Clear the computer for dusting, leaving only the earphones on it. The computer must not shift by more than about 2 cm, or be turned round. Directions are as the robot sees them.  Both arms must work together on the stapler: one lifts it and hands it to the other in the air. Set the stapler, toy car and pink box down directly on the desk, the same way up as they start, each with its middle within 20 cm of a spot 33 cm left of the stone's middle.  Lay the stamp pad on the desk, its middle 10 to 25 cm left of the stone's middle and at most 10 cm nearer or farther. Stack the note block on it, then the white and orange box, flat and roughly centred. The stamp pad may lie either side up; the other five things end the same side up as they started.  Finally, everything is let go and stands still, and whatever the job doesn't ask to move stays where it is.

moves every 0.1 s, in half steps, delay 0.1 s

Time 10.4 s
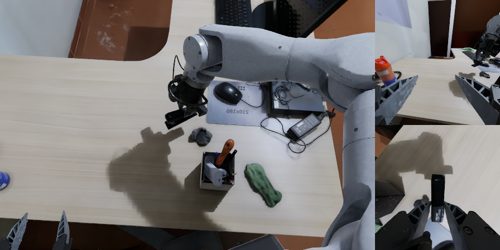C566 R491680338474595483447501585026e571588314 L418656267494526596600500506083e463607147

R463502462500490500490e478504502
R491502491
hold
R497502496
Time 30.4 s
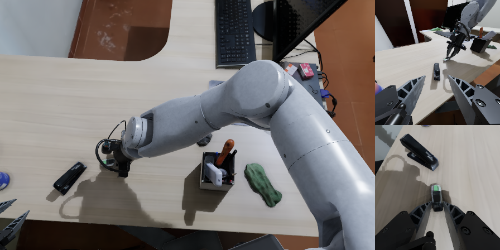C566 R440703310447585499499500600023e534599310 L392675273548548573583500445049e412613176

R500502500501500498524
R500500500500500500519
hold
hold
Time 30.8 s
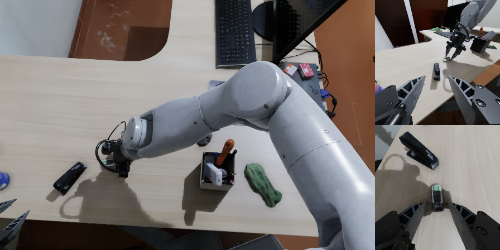C566 R439703310447585499499500600045e534599310 L392675273548548573583500445049e412613176

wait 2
R511484501
R521466500
R545440492502502501508
R565426485502502501508
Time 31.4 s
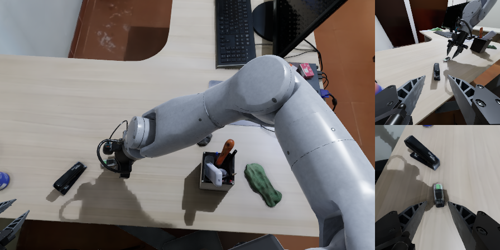C566 R443699308447585499499500600046e538595312 L392675273548548573583500445049e412613176

R566432483500500500510
R556440489500500500507
R530466495
R510488503
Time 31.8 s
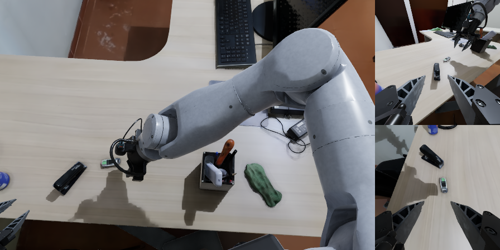C566 R454687305447585499498500600058e550586315 L392675273548548573583500445049e412613176

hold
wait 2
R516504525501506498500e509494500
R563514586503518490500e533480502
R634524666507538483500e567464502
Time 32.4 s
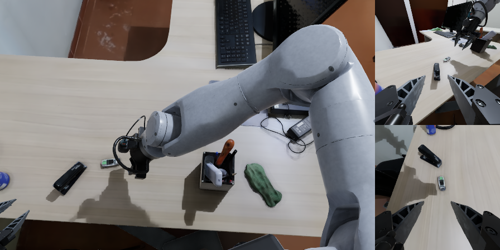C566 R457687308448586501502500600058e553584315 L392675273548548573583500445049e412613176

R707518732509558480500e598448495
R645506654506538489500e568466495
R681490662507546490500e580462486
R773480690505568491500e612452469
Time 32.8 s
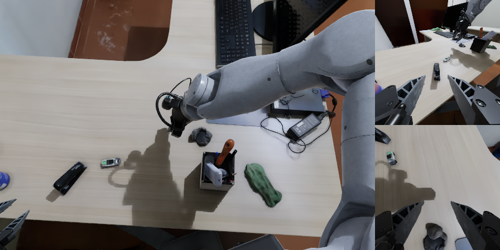C566 R489690342461590517531495595058e568577314 L392675273548548573583500445049e412613176

R715482649506552492500e587468474
R727470614506554497500e588474463
R794464602503572504500e611472444
R731476573504554500500e583484454
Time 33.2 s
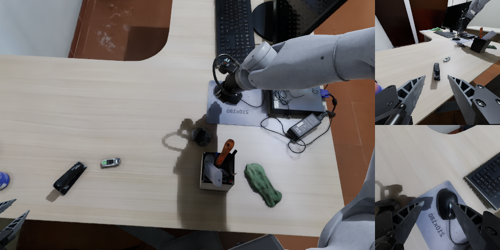C566 R538686370475591533567492574058e585570308 L392675273548548573583500445049e412613176

R707480533503550506500e576494450
R734482511504560514500e587498435
R762496490503564511500e590510425
R681502471502546513500e564514439
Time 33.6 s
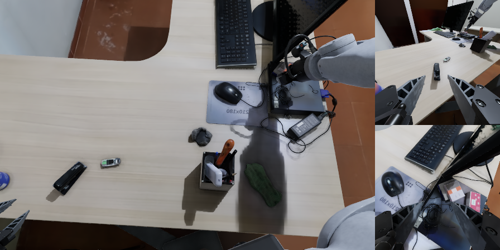C566 R586683377486589543591495540058e602568297 L392675273548548573583500445049e412613176

R604504478502528510500e538510463
R541502490500512504500e515504485
R509498500
hold
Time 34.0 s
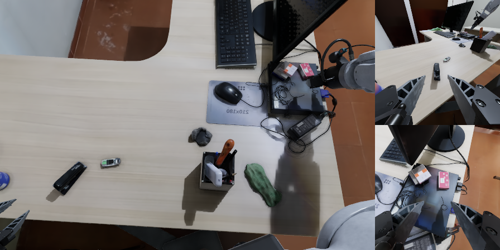C566 R605683373489588545597500524058e610570290 L392675273548548573583500445049e412613176

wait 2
R502502510
R502506517
R499510522
R500512525
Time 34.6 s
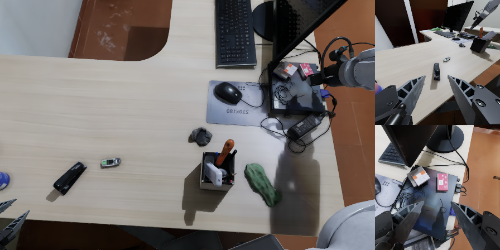C566 R606684376489588545597501523058e608572293 L392675273548548573583500445049e412613176

R499512522
R499512522
R499512524
R499512522
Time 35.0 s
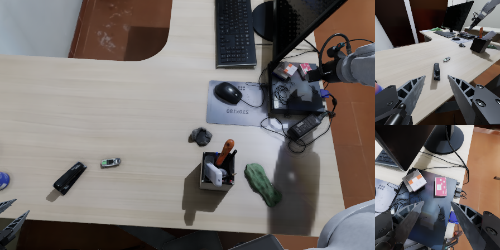C566 R606686380489588546597501523058e605574296 L392675273548548573583500445049e412613176

R499512522
R499514524
R498512521
R499516520
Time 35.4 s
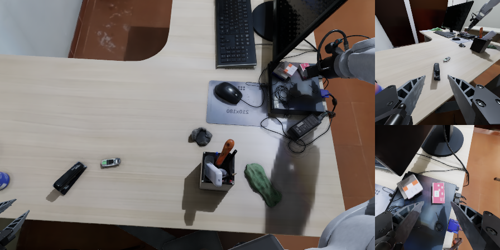C566 R606688385489588546597500523058e601578300 L392675273548548573583500445049e412613176

R498518521
R496518516
R495522509
R494528508
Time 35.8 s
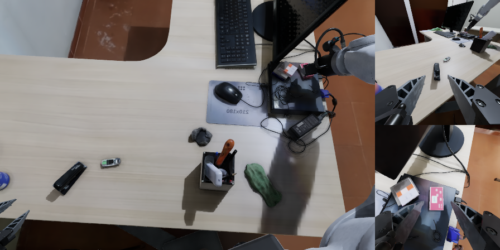C566 R607691389489588546597500523058e597583303 L392675273548548573583500445049e412613176

R494522503
R495514502
R495510504
R494508503500498500460
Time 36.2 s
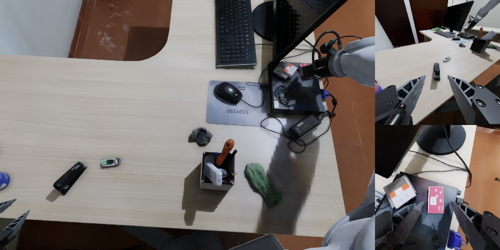C566 R607694390489588545597500523058e595587304 L392675273548548573583500445049e412613176

R494506499500498500460
R496502500502500501460
R496500500500500500473
R496500500500500500475
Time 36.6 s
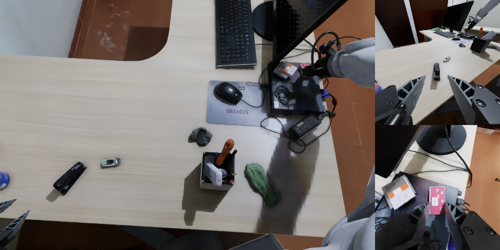C566 R607695390489588546597500523026e594588304 L392675273548548573583500445049e412613176

R496500500500498500475
R497500501500498500475
R498484492
R498468483500496500490
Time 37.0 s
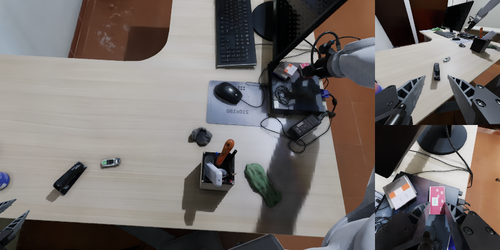C566 R606694389489589545597500524026e596584303 L392675273548548573583500445049e412613176

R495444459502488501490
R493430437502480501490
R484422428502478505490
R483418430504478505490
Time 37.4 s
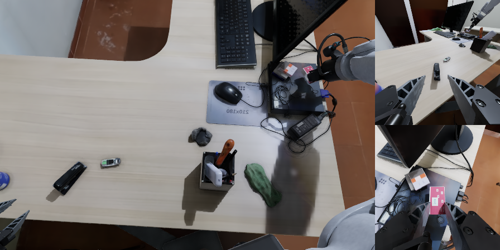C566 R604685378485589542593498536024e604574297 L392675273548548573583500445049e412613176

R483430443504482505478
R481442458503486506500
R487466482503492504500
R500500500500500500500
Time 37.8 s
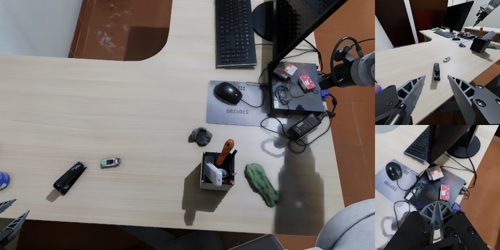C566 R602674367478589541588500548000e612563285 L392675273548548573583500445049e412613176

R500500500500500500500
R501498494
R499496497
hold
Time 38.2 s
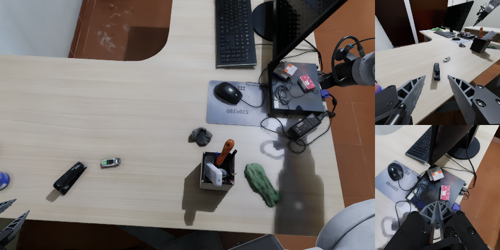C566 R602673367478588541588500548000e613563284 L392675273548548573583500445049e412613176

hold
hold
R502510505500502500540
R503520511500504500540
R505526512500506500540
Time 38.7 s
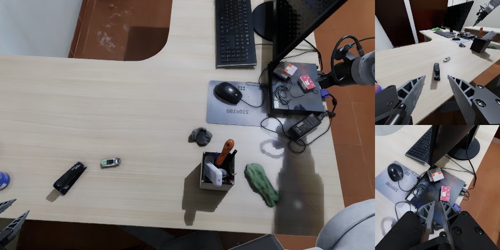C566 R601673368478588542588500548020e613564284 L392675273548548573583500445049e412613176

R506530510500506500528
R507530513497506501514
R507530513497506501505
R507530513
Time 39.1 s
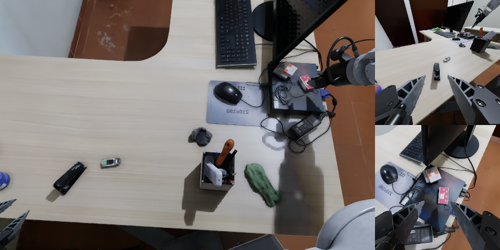C566 R602679371479588542590500544057e611569288 L392675273548548573583500445049e412613176

R505528512499504497500
R505528512499504497500
R504526514500504500500
R504526514500504500500
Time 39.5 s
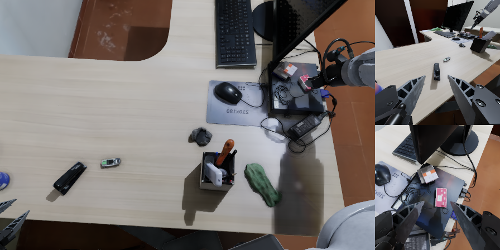C566 R603683374481588543591500541057e609572292 L392675273548548573583500445049e412613176

R505528512498504499500
R504528514498504499500
R502528513500504500500
R500530509
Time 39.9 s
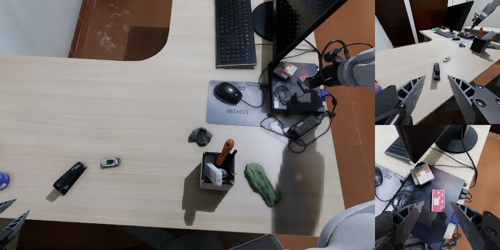C566 R604688377482588544592500538057e605576296 L392675273548548573583500445049e412613176

R499532506
R499526506
R498520504
R498516504
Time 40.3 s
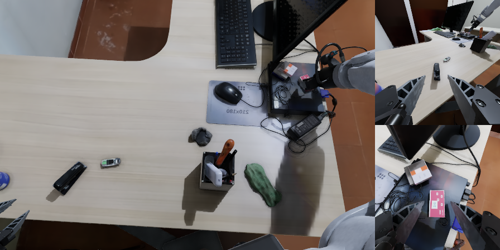C566 R604693378482588544593500537057e603580299 L392675273548548573583500445049e412613176

R496508503500500500460
R497502501500500500460
R499500502500500500460
R499500502500500500474
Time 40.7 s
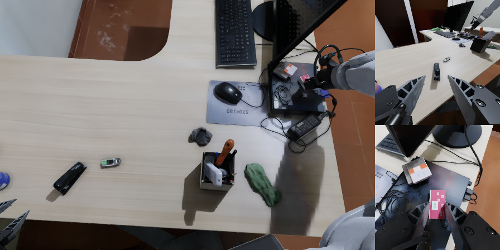C566 R604695379482588544593500538026e602581299 L392675273548548573583500445049e412613176

R498500504500500500476
R498500504500500500475
R499500502500500500476
R496484495
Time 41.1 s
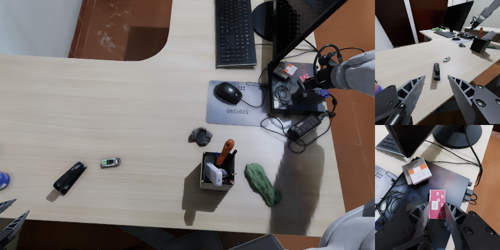C566 R604695379482588544593500538026e602580299 L392675273548548573583500445049e412613176

R492468489
R470444480
R448428470
R438430476
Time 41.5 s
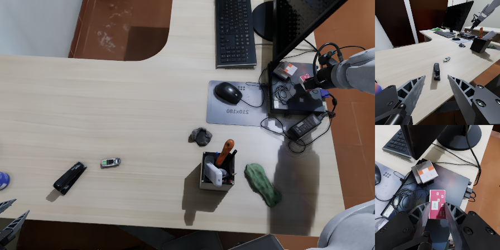C566 R600688375484589542593499538026e606574295 L392675273548548573583500445049e412613176

R448440483
R472466492
R491488500
R503500499
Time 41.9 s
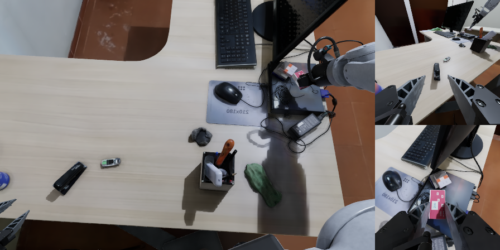C566 R591679372482588544593500538026e611568288 L392675273548548573583500445049e412613176

R504502497
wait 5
R494498503501498498490e495498504
R475492514503492495490e484490517
R443482526503480490490e467482532
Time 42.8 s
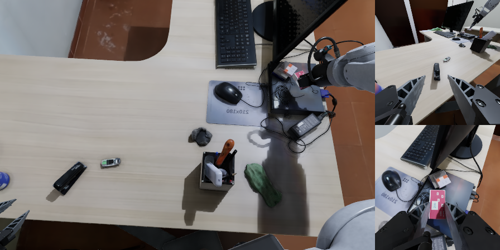C566 R591679372483588544592499538026e610567289 L392675273548548573583500445049e412613176

R406476536505468487490e448476547
R370480535505458482490e428474559
R334492523505450482490e411478566
R297506503501444485490e393486570
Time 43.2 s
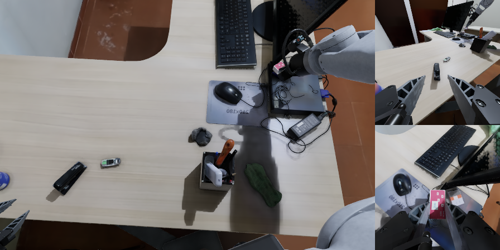C566 R571675378481588543581489558026e599563298 L392675273548548573583500445049e412613176

R268526472500438487490e378496569
R245542435498432490490e365510562
R233558390494430494490e357522551
R234566349490430497490e353534537
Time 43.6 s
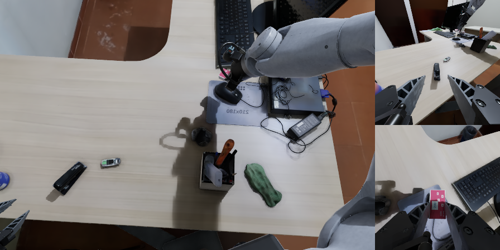C566 R525680372472590534548483586026e576563310 L392675273548548573583500445049e412613176

R247568311487432502490e356544523
R273564284484436505490e364548509
R306554272483442507490e377550498
R341540280484450509490e393546488
